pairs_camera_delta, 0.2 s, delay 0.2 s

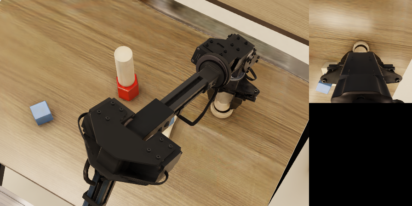R 120 -11 876, 0 42 91, 93 33 -15, 28. Camera 848, 0 -41 -91

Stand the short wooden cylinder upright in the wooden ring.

position x=+1 y=+3 z=+9 rotation rx=-0.6 ry=-0.4 rz=+0.2 grip=-28
